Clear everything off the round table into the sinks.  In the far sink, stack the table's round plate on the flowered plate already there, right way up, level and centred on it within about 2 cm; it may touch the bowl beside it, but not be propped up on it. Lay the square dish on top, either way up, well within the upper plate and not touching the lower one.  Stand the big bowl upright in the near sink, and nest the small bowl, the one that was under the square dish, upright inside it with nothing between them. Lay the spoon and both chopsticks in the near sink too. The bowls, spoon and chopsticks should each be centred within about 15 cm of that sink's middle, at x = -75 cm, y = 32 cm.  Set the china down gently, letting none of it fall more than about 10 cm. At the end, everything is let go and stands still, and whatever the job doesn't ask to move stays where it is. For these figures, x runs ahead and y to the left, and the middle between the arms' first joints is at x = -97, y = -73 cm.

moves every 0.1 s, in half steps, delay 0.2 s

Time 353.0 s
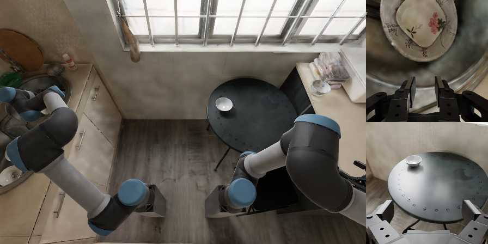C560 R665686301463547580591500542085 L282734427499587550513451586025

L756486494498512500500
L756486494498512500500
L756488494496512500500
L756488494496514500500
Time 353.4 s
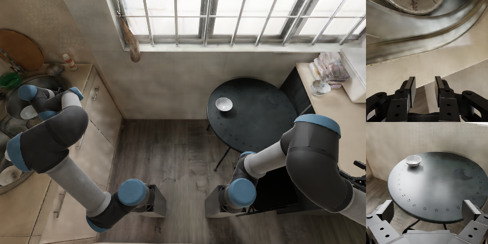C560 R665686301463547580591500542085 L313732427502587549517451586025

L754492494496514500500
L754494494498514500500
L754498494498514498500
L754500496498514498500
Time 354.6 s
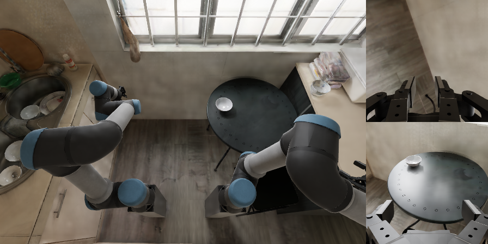C560 R665686301463547580591500542085 L405731426512589544532454583025

L756512496496516500500
L756512496496516500500
L756514498498516500500
L756516498498516500500
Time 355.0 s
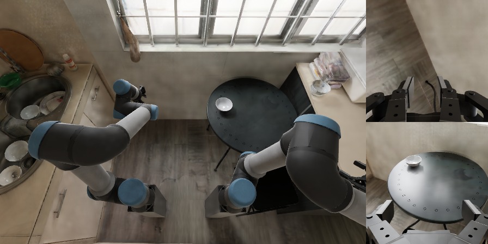C560 R665686301463547580591500542085 L436732426515589542538455581030

L756524498496518500500
L756528500496518500500
L754536500496518500500
L752542500496516500500
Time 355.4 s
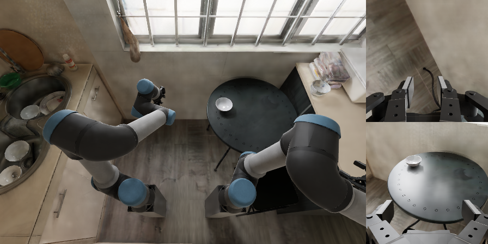C560 R665686301463547580591500542085 L466734426519590540543456579030

L750550500496516500500
L748556499496516500500
L746560499496516502500
L745564501496516502500
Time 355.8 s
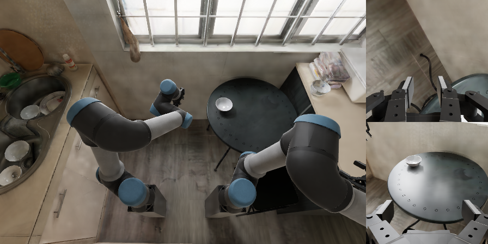C560 R665686301463547580591500542085 L496738426522590537549457576030

L743568501498516502500
L739570500498516502500
L719566500498514500500
L699562498498514500500
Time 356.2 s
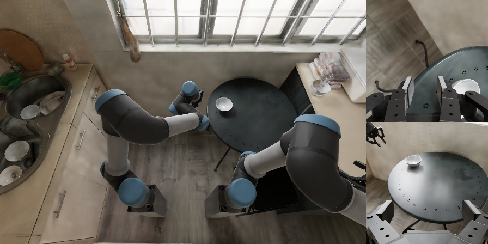C560 R665686301463547580591500542085 L526745426524591534554458573030

L659550500498510500500
L625542500498508502500
L583530499
L550520500
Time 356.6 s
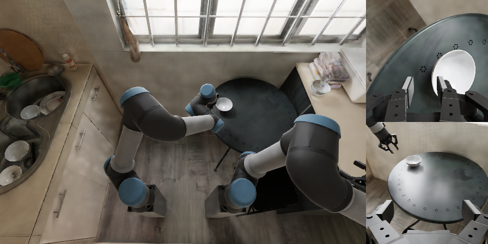C560 R665686301463547580591500542085 L550751426526591532558458570030

L528514501
L514510502
L506510503
L504508502
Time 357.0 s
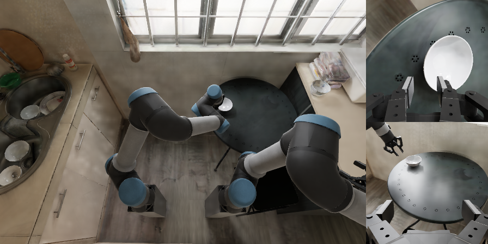C560 R665686301463547580591500542085 L557753426526591532559459569030

L502508502
L500506500
hold
hold
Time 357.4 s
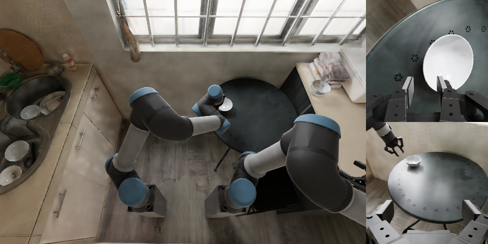C560 R665686301463547580591500542085 L558754426526591531559459569030

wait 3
L504512504
L507524507
L516552516
L526576523
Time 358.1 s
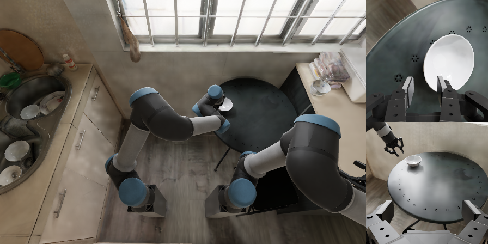C560 R665686301463547580591500542085 L558755426526591531559460570030

L529590529
L531596532
L527586529
L521572527
